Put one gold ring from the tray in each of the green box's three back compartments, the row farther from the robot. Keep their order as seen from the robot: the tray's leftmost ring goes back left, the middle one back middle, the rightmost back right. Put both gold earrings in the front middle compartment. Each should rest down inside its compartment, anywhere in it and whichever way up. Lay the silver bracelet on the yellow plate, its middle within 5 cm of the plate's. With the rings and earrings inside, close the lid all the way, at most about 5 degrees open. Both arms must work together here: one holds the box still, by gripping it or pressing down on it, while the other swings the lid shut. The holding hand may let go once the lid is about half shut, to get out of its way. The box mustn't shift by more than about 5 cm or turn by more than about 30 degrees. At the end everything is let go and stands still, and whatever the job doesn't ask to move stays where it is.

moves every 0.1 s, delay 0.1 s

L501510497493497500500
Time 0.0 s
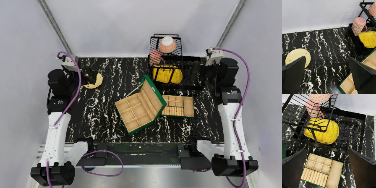C559 R570649372479532592598503521084 L437649374527513595596490474084

L503521494485495500500
R499509500492502499500 L505531490479492501493
R498519499485503499500 L506534486476491501493
R497532497479504498490 L505535483476489501489
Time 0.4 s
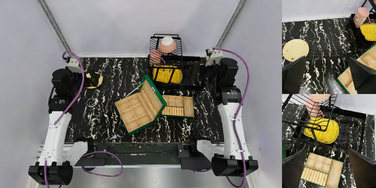C559 R570651372480535591598503520084 L439657372525527593597488478080

R494534493478505498490 L503536481477488501493
R495527491483505498492 L500526485483489500495
R495522489486505498491 L500526485485490500492
R496521491487505498491 L501528485485490500492
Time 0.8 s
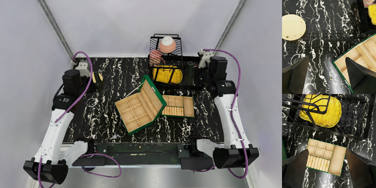C559 R568663372483555582598505517074 L442668367519546587598486486072

R495523492487505499494 L504531484485491500494
R493530492485505499490 L506539483483491500492
R492535490484506498490 L505545482482490501492
R491537488483505498493 L504546481482490501494
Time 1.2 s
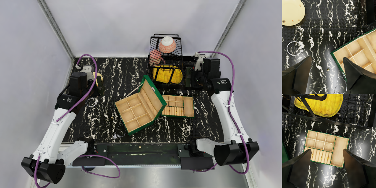C559 R567672369487567573599506512060 L444677361513559579599485495060

R491544486482506498489 L504546481482490501492
R491546484481506498490 L504544481483489501492
R490545484482506498492 L504543482483490501494
R488544483482506498489 L505543481483490501492
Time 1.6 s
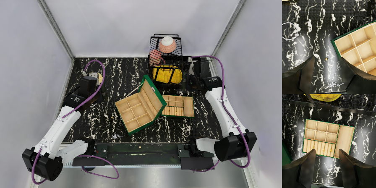C559 R563684366491579561600506508046 L447691356508573568599486504050

R487544483482506498489 L504543481483490501493
R487543483482506498492 L504541481484490501495
R484542482482506498489 L504542481483490501493
R482541482482507497490 L504541481483490501493
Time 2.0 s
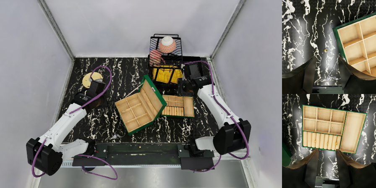C559 R559697362494589546600505504034 L449704350503583555598488513042

R481539481483506497493 L504540481483491502495
R482540481482507497491 L504540483483491502500
R484538482483507497492 L503537485484492501500
R486534483484507497494 L503533488485493501500
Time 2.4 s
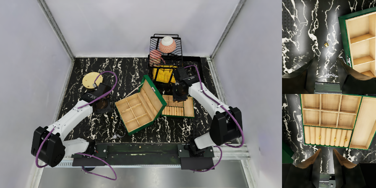C559 R553708358496595532600504500023 L450714346499591542597492521037

R489526485487505498500 L504525491488494500500
R493521487488504498500 L504520495490495499500
R495518489490504499500 L503517497492495498500
R495516489490503499500 L503515498493496498500
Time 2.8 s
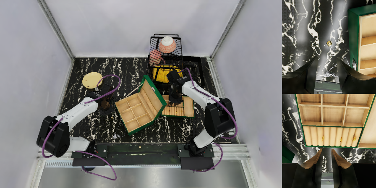C559 R549718356500598519600501494017 L451724343495596527596497528037

R494513490491502499500 L502514498494496499500
R494511491492501500500 L501512498494496499500
R493509491492501500500 L500511499494496500500
R493508492493501500500 L499511499494496500500
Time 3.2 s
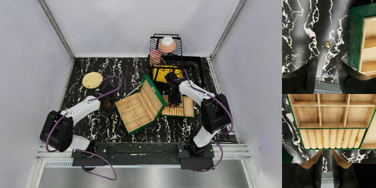C559 R549723355502599513600499492017 L452728342495597522596498529037

R493507493493501500500 L500510499495496500500
R493505494494501500500 L500507500496497499500
R494501495495500501500 L500504501498497499500
R494498496497500501500 L500502501
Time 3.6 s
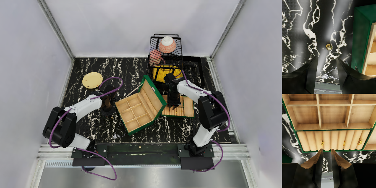C559 R548726354503600508600497491017 L452730341494598517595500531037

R494495497
R495495498
R495495498
R495495498
R495495498
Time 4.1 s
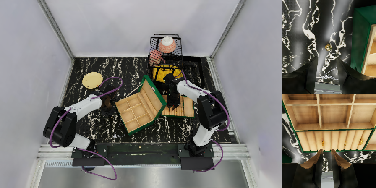C559 R548726353503600507600498491017 L452731342495598517595500532037

R496496499
R499498499
hold
hold
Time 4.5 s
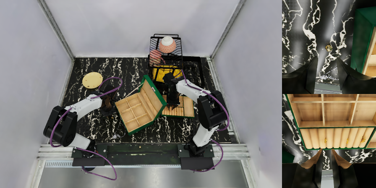C559 R547725353502600506600498491017 L452731342495599516594500533037

hold
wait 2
R499502502 L500499505
R498505502 L501499511
R497507503 L502501511
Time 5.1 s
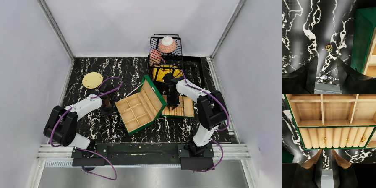C559 R547725353502600505600498491017 L452731342494599516594500533037

R496508504 L502502509
R496510505 L502506505
R496512504 L502510505
R497513503 L502513504
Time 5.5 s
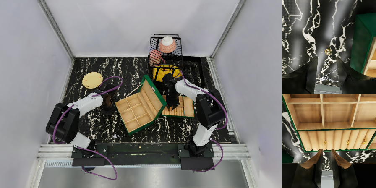C559 R547727353503600504600498491017 L452732344494599514594501534037

R498513501 L501515502
R499514499 L500515500
R500516496 L500513500
R501517494 L500511500
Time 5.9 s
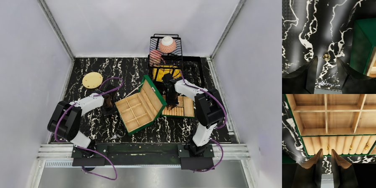C559 R546729355502600506600499490017 L452736345494599515594500534037

R502518493 L500510499
R502515494 L500508498
R501512494 L499507498
R501510494499500500494 L499506498500502500494
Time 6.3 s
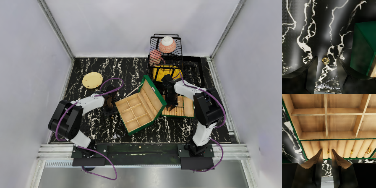C559 R546731355502600506600499490017 L452737345494599516594500534037

R501510494499500500494 L499505498500502500494
R501510494499500500491 L499505497500502500489
R500510495499500500493 L499505497500502500489
R500511495499500500495 L499505497500502500489
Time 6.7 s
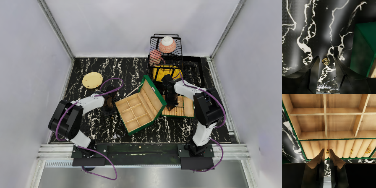C559 R546731355502600506600498490010 L452737345494599516594500534030

R501510495499499500496 L500505497500502500489
R501510495 L500505497500501500489
R501510495 L500505497500501500490
R501510495499499500504 L500505497500501500492
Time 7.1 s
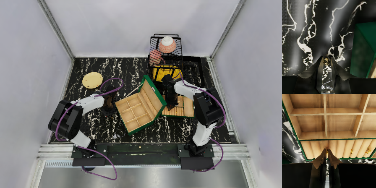C559 R546731355502600506600498490004 L452737345494599516594500534013

R501510495 L500505497499501500494
R501510495 L500505497499501500495
R501510495 L500505497499501500495
R501506495 L500501497499501500504
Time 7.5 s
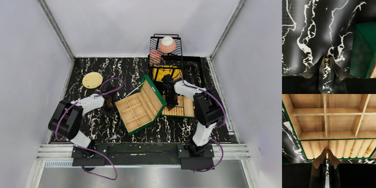C559 R546731355502600506600498490004 L452737345495598516594500534011

R501501495 L500498497
R501494495 L500492497
R501488495 L500486497
R501479495 L500476497
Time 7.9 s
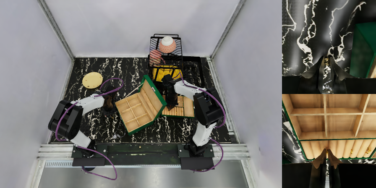C559 R546731355502600506600498490004 L452737345495599516594500534011

R500469496 L500467498
R500459499 L501456502
R500452499 L501452503
R501461498 L500463500
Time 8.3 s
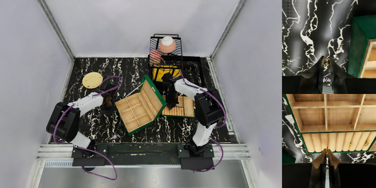C559 R546726354502600503600498490004 L452731345495599515594500534011

R502473496 L498476497
R503485494 L497487495
R503489495 L498490496
R501490498 L499490499
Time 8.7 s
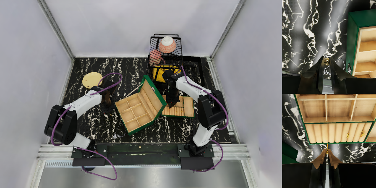C559 R546720354502600503600498490004 L452726345495599515594500534011

R501490499 L500490501
R500490500 L501490502
R499491502503500501500 L501492503
R499494502 L501495502
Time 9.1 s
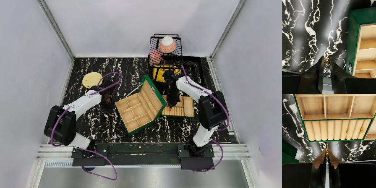C559 R546718353502600504600498490004 L452724344495599515594500534011

hold
hold
R500502500
R500502500
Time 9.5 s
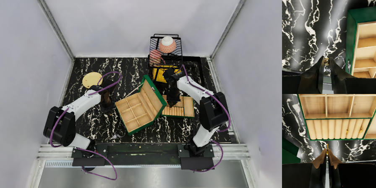C559 R546717354501600505600499490004 L452723344495599515594500533011

R500502500
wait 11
L507489500501502503500
L515477501502504506500
L527475501502505508500
L535480498500505509500
L535490493498502510500
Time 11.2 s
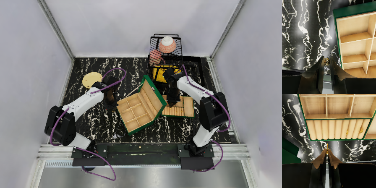C559 R546717354501600506600499490004 L460716347494598521597500526011

R507499493503499501500 L532505493498501510500
R513497486506498502500 L530515496499500510500
R519494480509497504500 L529522498500500509500
R525488476514496506500 L521528501501499508500
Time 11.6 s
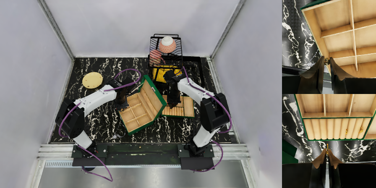C559 R547718351501600506600500491004 L472717347489597520598508519011

R529488477518495508500 L514531503502499506500
R531492477518494508500 L509530506504498504500
R529494475519493508500 L504529507504498503500
R527494476519492508500 L500530504503499503500
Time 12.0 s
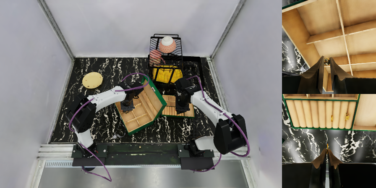C559 R557715341494598521600507493004 L478725348484597520598512517011

R523495477518491507500 L496528500502499503500
R513491473519491507500 L494525498501499503500
R504489468520489507500 L494521498501499503500
R499491470516490506500 L494517498501498503500
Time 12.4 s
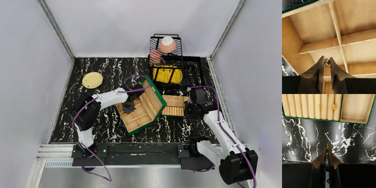C559 R564713333487591540599515499004 L479731349484596521598512517011

R486490472511492504500 L493513497501498503514
R474491475506494502500 L492510496500498504512
R464492474503496501500 L491508495500499504510
R479493483503503501500 L491508494500499504500
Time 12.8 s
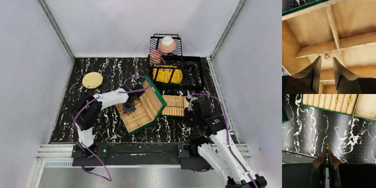C559 R557708323474582550596520517004 L479732350485596522598512517023

R483490493504511500500 L491507494499499504500
R482485501506515500500 L491506494499498504500
R469479499507511500500 L492504493499498504500
R475480504507511501500 L492504493499499503500
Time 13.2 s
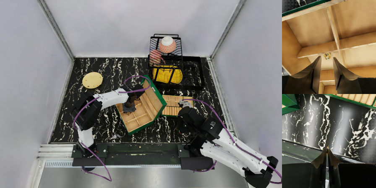C559 R549708316472583549596519522004 L479732350484596522598512517023

R475479510508514502500 L492495493499499503500
R473480512509514503500 L493485492498499502500
R462477509509510502500 L493476491498499502500
R469480508508508503500 L495476493
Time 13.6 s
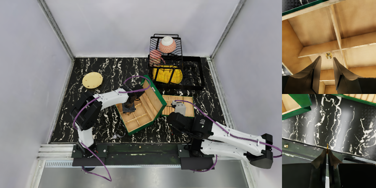C559 R539705315476582551597516519004 L478732349483596521598514517023

R468483515508509503500 L492467500499499499500
R465484520508508503500 L486462503
R455482523508507503500 L480458506498499498500
R461484520508505503500 L482465504498500498500
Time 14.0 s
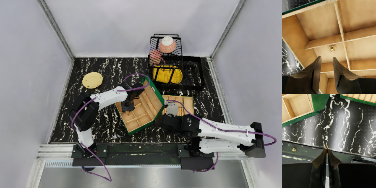C559 R530703316481582554598513515004 L477726349482596521597514517023

R464489523507504503500 L474473507497500498500
R466489528507503503500 L468481508496501498500
R459489535506503502500 L461483514496501498500
R467490531506503501500 L470485511497502498500
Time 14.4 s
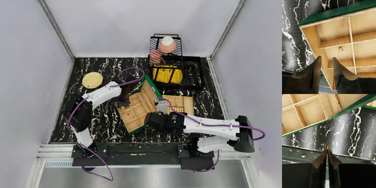C559 R519704320484582554599510513004 L470719354483597519597514519023

R471494533505502500500 L471487509498503498500
R474495536505501500500 L470490509498504497500
R470498543504501499500 L464490513498504496500
R475498535504500499500 L469491511499502496500
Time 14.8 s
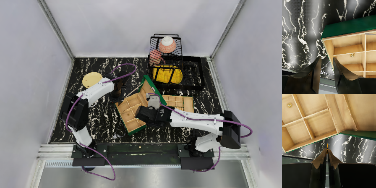C559 R511706328489582555599507510004 L460718358483597516597514519023

R475499534503499499500 L469495510499503496500
R475499535502499499500 L470498508499505496500
R471500542501500499500 L464500510499505495500
R477500535 L470501507499503496500
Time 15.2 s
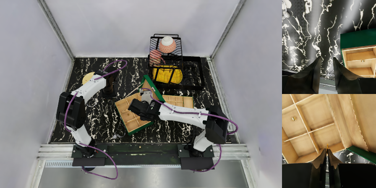C559 R504709337493583555600502509004 L449717362485598514597513519023

R478501533501499499500 L469503505499503496500
R477501533501499498500 L469506504498505495500
R472502541501499497500 L463508505498505495500
R481502533 L469507504498503495500
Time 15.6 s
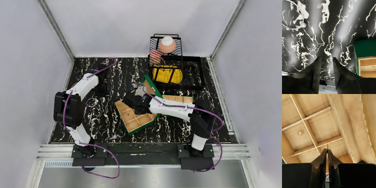C559 R497712347495584555600500509004 L438718365487598512598510519023

R485504531500499496500 L470509505498504496504
R486504531500499496500 L471512505497505495500
R479505538500500496500 L465514507496505494500
R486505531500500496500 L471511506497504495500
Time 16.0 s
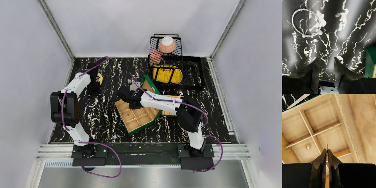C559 R490715356498584554600497508004 L427720367490599511598508519026

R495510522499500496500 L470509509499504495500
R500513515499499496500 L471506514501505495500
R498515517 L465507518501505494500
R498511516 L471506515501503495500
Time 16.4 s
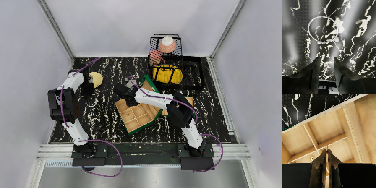C559 R487721362502585552599493508004 L416724368492599506598507518026

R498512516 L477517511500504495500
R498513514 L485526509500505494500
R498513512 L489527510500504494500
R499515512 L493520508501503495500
